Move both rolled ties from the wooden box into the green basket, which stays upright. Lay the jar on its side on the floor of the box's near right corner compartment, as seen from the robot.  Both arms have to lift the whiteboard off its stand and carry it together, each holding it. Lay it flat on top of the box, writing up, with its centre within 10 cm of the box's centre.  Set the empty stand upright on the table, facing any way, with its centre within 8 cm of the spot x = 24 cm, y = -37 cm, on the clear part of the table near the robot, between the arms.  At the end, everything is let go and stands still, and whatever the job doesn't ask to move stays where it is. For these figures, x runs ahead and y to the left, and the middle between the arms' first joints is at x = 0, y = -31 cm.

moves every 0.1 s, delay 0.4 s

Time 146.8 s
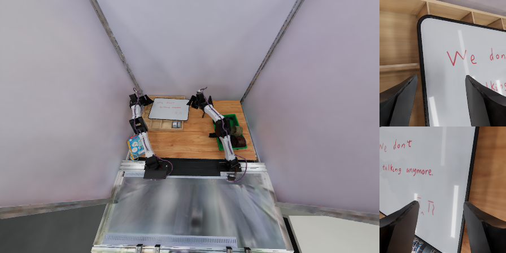C559 R497703433452555568579561506057 L394715456542540581583447483057

R563497494500497484500 L507477486486488482500
R563495493501497484500 L509471485487488482500
R561490493502496484500 L511466483487488483500
R560489493503495484500 L513465481487488483500
R559490492503495484500 L515469480487488483500
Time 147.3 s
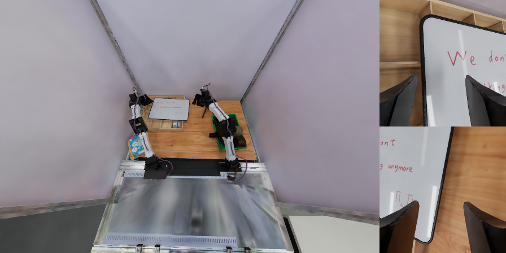C559 R511700434458559569587548512057 L394715456540541582583446487057

R558493492502495485500 L517476479486488482500
R556501493501495485500 L517480479486488482500
R555507494501495485500 L517479480488487482500
R550511494501495486500 L515479481489487483500
R543514496501496488500 L514478482490487483500
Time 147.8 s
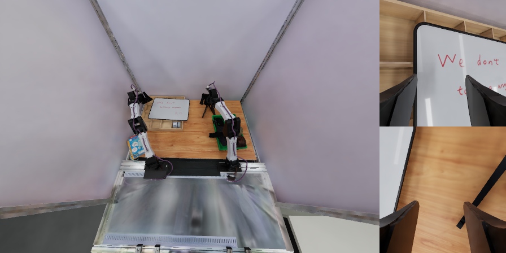C559 R532698435467561572594528519057 L395705454536541584584446490057

R536511499503497491500 L512477485491488484500
R530507501504497493500 L511482485490489483500
R526504501504498495500 L511486485490489483500
R523499502504499496500 L511490485489490483500
R518494501504500498500 L510492486489490483500
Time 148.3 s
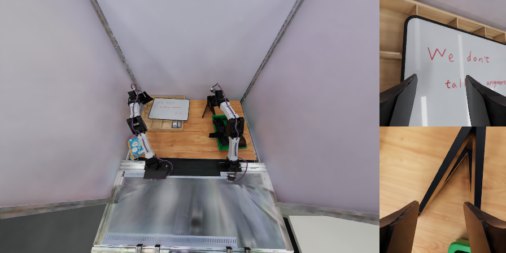C559 R547705435474566571596512524057 L398701451534542584583445494057

R516494500503500499500 L511489487490490483500
R516496499502500499500 L510489487490490483500
R517496498 L511489486489490483500
R518497498501501499500 L510487486490491483500
R518499498 L510488486490491483500
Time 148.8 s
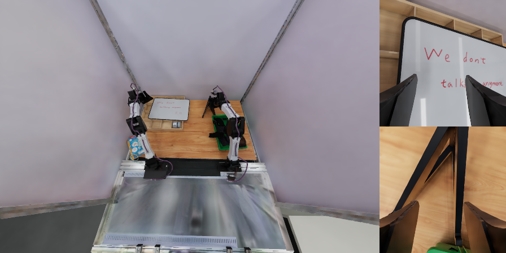C559 R552711436476565572596503529057 L398699450532542585583445495057

R517500497500501499500 L511489485490491483500
R514499497 L511490486489491483500
R513498496 L510491487489491483500
R511497496 L510492488490491483500
R511497495499502502500 L509492487490491483500
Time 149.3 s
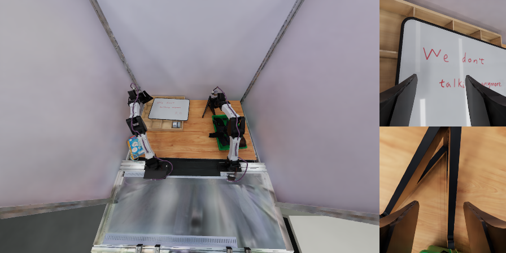C559 R555712437477564573595499530057 L399698450531541585583445496057

R511497495498502502500 L509492487489491483500
R511498495498502502500 L509491487489491483500
R511496495498503502500 L509491487489491483500
R511496495498503502500 L509491487490491483500
R511497495498503502500 L509491487490491483500
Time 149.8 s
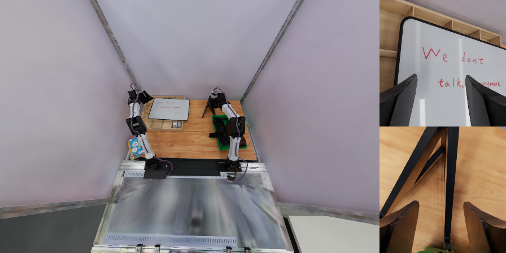C559 R555712437477564574595498531057 L399698450531541586583445496057

R510497495498502503500 L509491487490491483500
R510496495498502503500 L509491488490491483500
R510496495498502503500 L509492488489491483500
R510497495498503502500 L509492489490492484500
R511497495498503502500 L508496489490492484500
R510497495498503502500 L508497490490493485500
R510497495498502503500 L508497490490493485500
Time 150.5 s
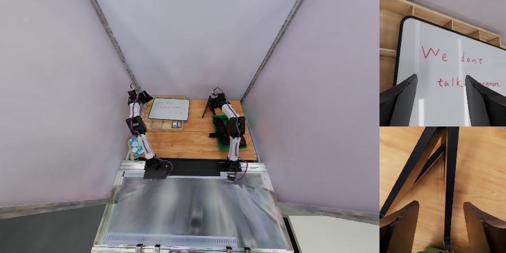C559 R555712437478564574595498531057 L399697449531541586583444497057

R509497495498502503500 L508497490490493485500
R509496495498502503500 L508497490490493485500
R510497495498502502500 L508497490490493485500
R510496495498503502500 L507496491491493485500
R510497495498503502500 L506496493492494487500
R510496495498503502500 L504498495494494489500
R510497495498502503500 L503501497495495490500
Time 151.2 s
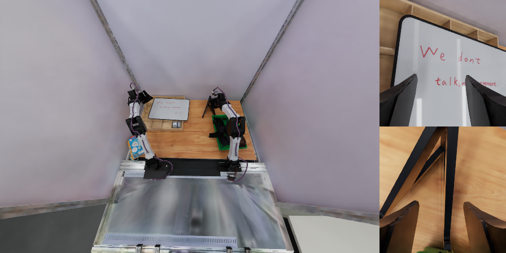C559 R556712437478564574595498531057 L400696449531542585582443499057

R510497495498502503500 L503502499495495491500
R510496495498502503500 L503502499496496491500
R510496495498502502500 L503502499496496492500
R510497495498503502500 L503501499496496492500
R510497495498503502500 L503501499496496492500
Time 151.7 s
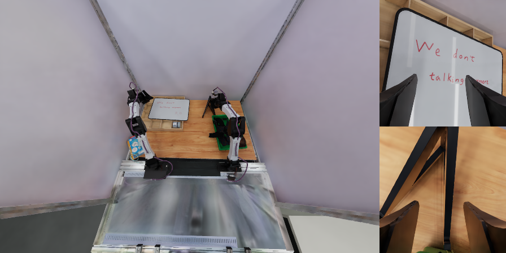C559 R556712437478564574595498531057 L401695447530544585579439503057

R509503503498502502488 L503501499496496492500
R507509510498502503488 L502501499496496492500
R505515518498501503491 L502501499496496492500
R504520522498501502500 L502501499497496492500
R505523520497502502500 L502500500497496493500
R504521515497502502500 L501500500498497493500
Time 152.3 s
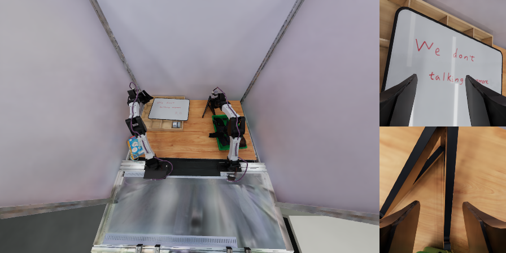C559 R556712438478563574595498531046 L401695447530544584579439504057

R504515512498502502500 L501500500498497494500
R503510511498501502500 L501500500498497494500
R503508510498501503500 L502500500498497494500
R503508508498501503500 L501500500498497494500
R504511505497502502500 L501500500498497494500
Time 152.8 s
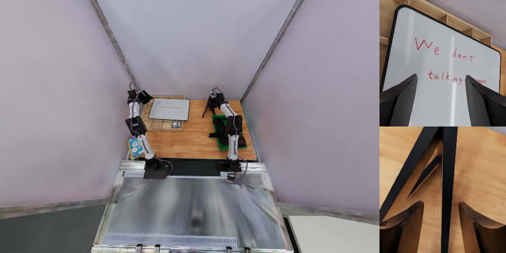C559 R555719445478564574595498531046 L401695447530545584578438505057

R503513504496502502500 L502500500498497494500
R504512506497502502500 L502500500498497494500
R505510504497502503500 L502500500498497494500
R506509501496502502500 L501500500498497494500
R506507500496502503500 L501500500498497494500
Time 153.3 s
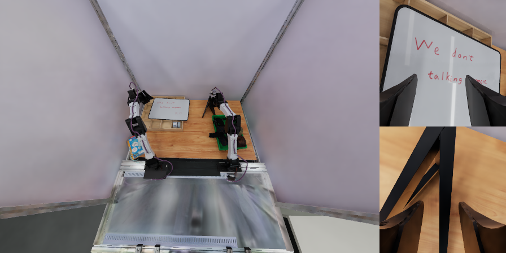C559 R554720448477563575595497531046 L401695447530545584578438505057

R505506500497502503500 L501501500498497495500
R506507498496502502500 L501500500498498495500
R505508498496502502500 L501500500498498495500
R506508498496502502500 L501501500498498496500
R506508498496502502500 L501500500498498496500
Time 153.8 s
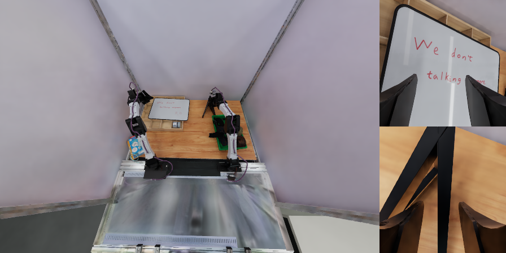C559 R554721450477562575595497531046 L401695447530545584577437506057

R506508498496502503500 L501501500498498496500
R506508498496502503500 L501501500498498496500
R506508498496502503500 L501500500499498496500
R505508498496502503500 L501500500499498496500
R505508498496502502500 L501500500499498496500
R504508498496501502500 L501500500499498496500
R503507497496501502500 L501500500499498496500
R503505497496501502500 L501499500499498496500
R503503497497501502500 L500499501
R503503497497501502500 L500498501
R503503497497501502500 L499498501
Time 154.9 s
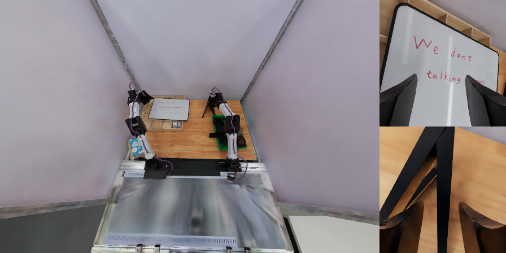C559 R554722450478562575595497531046 L401696446530545584576436507057

R503503497497501502500 L499499501
R503504497497501502500
R503504497497501502500
R503503497497501502500
R503503497497501502500
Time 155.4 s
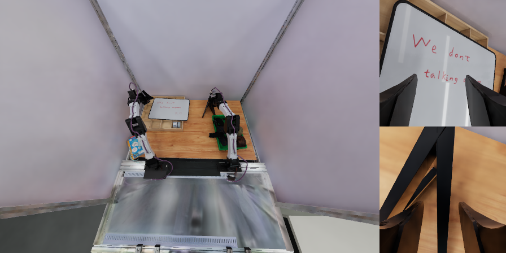C559 R554722450478563575595497531046 L402696446530545584574434509057

R503504497497501502500
R503504497497501502460
R503503497497501502460
R503503497497501502465
R503504497497501501492
R503504497497500501492
R503504497497500500492
R500497500
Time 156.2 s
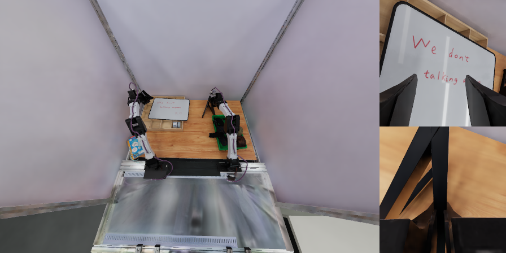C559 R554722450478562575595499530008 L401695446530545584574434509057

R497489503
R488479504
R482471504
R471469498
R459472493
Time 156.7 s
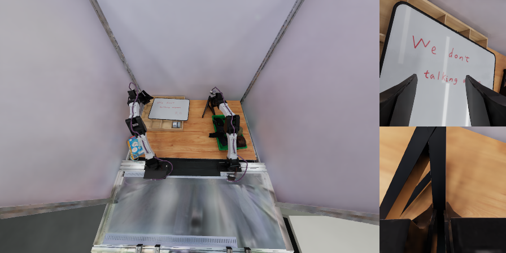C559 R554721450478564574596499529008 L401695446530545584574434509057

R461482488498500502492
R462488482497500502492
R467491477497501502492
R475489477498502502492
R481483469500502502492
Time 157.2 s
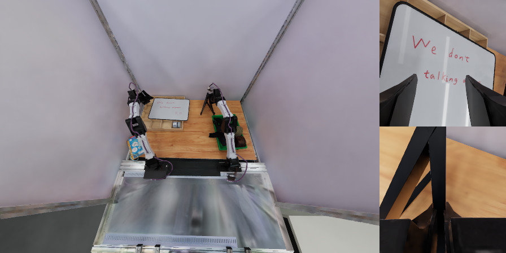C559 R546712452478563575595497530008 L401695446530545584574434509057

R480465467505501504492
R480454463508500505492
R477454462509499505492
R476457465510498506492
R478462465509498505492
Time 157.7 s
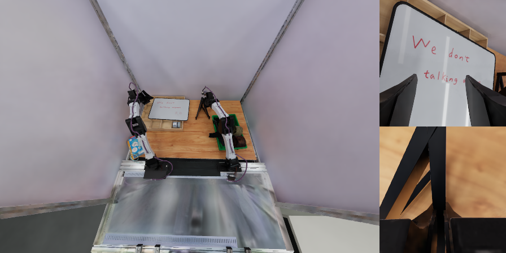C559 R534721443478571567594498533008 L401695446530545584574434509057

R485465477509499505492
R487466476509500505492
R486467473508500505492
R485470464507500505492
R485468472507500505492
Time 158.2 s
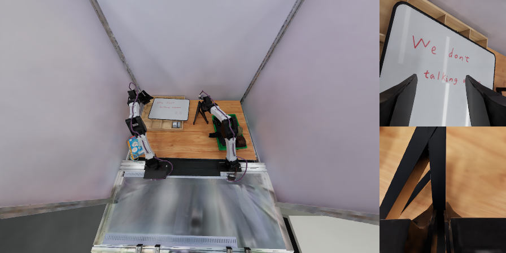C559 R525716424474571565592499538008 L401695446530545584574434509057

R483468472508499506492
R484470472508499506492
R486474464507499505492
R488475471506500505492
R488474470506499505492
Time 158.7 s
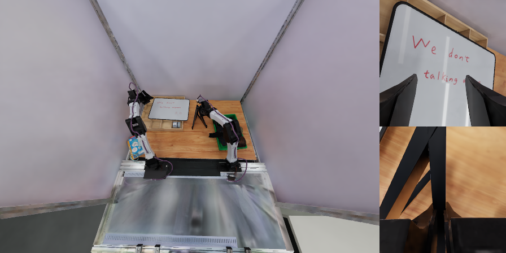C559 R519714412471570566591499541008 L401695446530545584574434509057

R491476469506499506492
R494481461505498505492
R495481470505499505492
R495481470506498505492
R497483469506497505492
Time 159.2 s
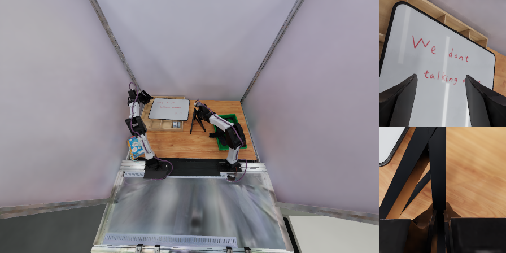C559 R515713400468569565589499545008 L402695446530545584574434509057

R501488460505496505492
R500486468504497505492
R498485469505497505492
R497487469505496506492
R499494462504496505492
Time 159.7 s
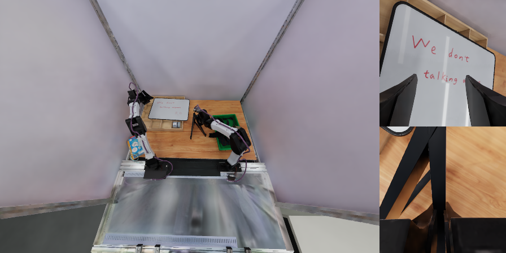C559 R514713385465569563587499550008 L402695446530545584574434509057

R500500463503496505492
R499501472503498505492
R499502483504499505492
R499504491504501505492
R499503496504502505492
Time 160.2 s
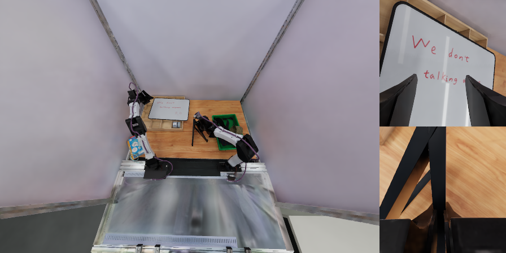C559 R514714370460568561583498556008 L402695446530545584574434509057

R498501499504502505492
R497499501504502506492
R497498501504502506492
R498500501503502505492
R498502500503502504492
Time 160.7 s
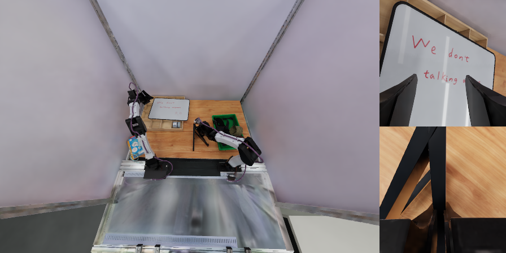C559 R515720362458569559581498559008 L402695446530545584574434509057

R499504499502502504492
R499504498502502503492
R500503498501502503492
R501503498
R502503498
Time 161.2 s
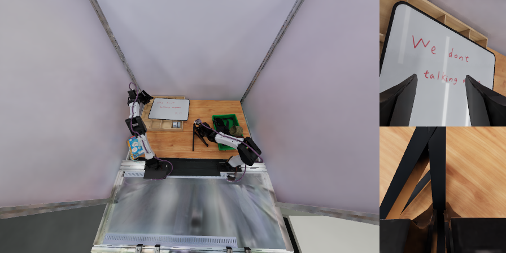C559 R514721363457566561581499559008 L402695446530545584574434509057

R502503498
R502503498
R502503498
R502503498
R502502498
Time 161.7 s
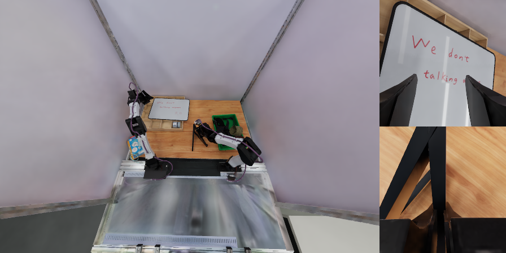C559 R513722363456565562581500558008 L402695446530545584574434509057

R503502498
R503502498
R503502498499500499538
R503502498499500499538
R503502498499500499534
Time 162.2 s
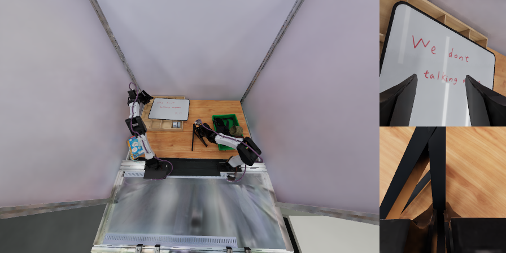C559 R513722363455564563582501558008 L402695446530545584574434509057

R503502497
R503502497
R503502498
R503502498
R507495492
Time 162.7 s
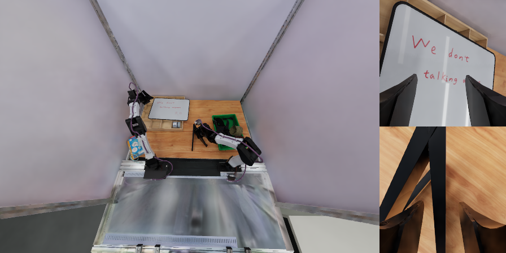C559 R513722363455564563582501558045 L402695446530545584574434509057

R510487487
R516476480
R519468475
R522463472498500498500
R523462472496501496500
R521459474495501496500
R518453478496501496500
R515461482496501497500
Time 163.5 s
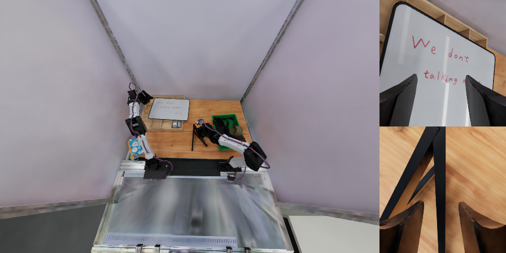C559 R516711358453560565581501558045 L402695446530545584574434508057

R515471483495501496500
R513487487495501496500
R510496490495501496500
R507498492496501497500
R505496495498501498500
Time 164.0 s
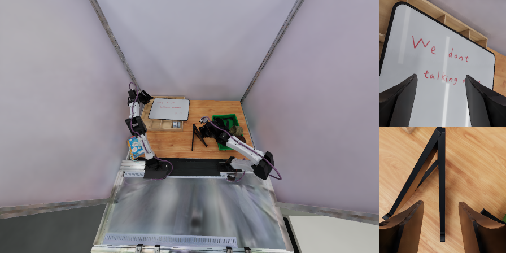C559 R521694352453560565581501558045 L402695446530545584574434508057

R503494496
R502493498
R502492498
R502492498
R502492498
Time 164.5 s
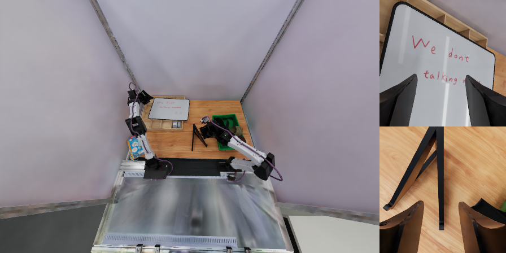C559 R522695350455564562581500558045 L402695446530545584574434508057

R502492498
R502492498
R502493498
R501495498
R501498499
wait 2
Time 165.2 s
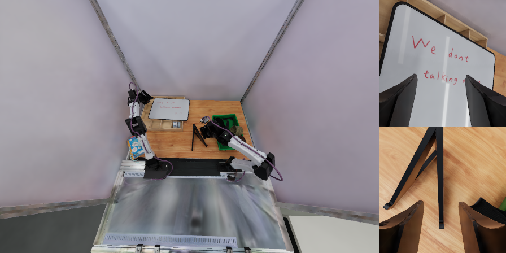C559 R523694350456564563582500558045 L402695446530545584574434508057

hold
hold
hold
hold
hold
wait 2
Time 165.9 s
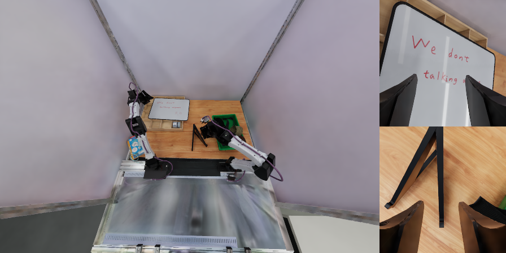C559 R523693350456564563582500558045 L402695446530545584574434508057

hold
hold
hold
hold
hold
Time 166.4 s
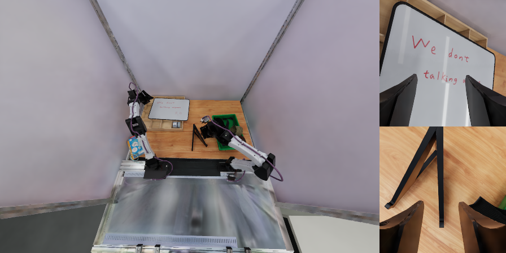C559 R523693350456564563582500558045 L402695446530545584574434508057

done
